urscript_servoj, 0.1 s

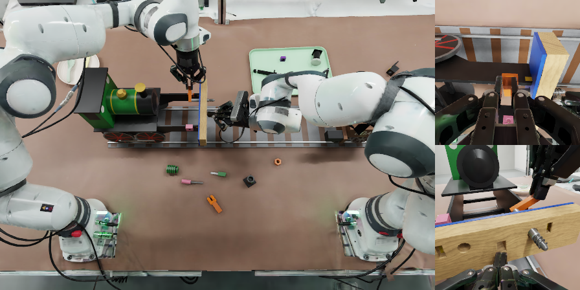R joints 62 27 -10 -124 151 136 -161, 383 55 124, 28 88 -38, 95 -30 1, 0. L joints -10 33 -35 -92 11 107 -46, 474 136 187, -27 5 -96, 0 -100 -5, 12. Camera -92 21 1039, 35 1 -94, 0 -100 -1
servoj([1.0799, 0.4639, -0.1805, -2.1664, 2.6428, 2.3771, -2.8150]) # right
rq_move(254) # right
servoj([-0.1686, 0.5678, -0.6054, -1.6111, 0.1889, 1.8659, -0.8042]) # left
rq_move(221) # left

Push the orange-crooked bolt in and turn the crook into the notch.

servoj([1.0822, 0.4730, -0.1766, -2.1498, 2.6397, 2.3788, -2.8097]) # right
rq_move(255) # right
servoj([-0.1655, 0.6148, -0.6086, -1.5556, 0.1746, 1.8199, -0.7850]) # left
rq_move(254) # left
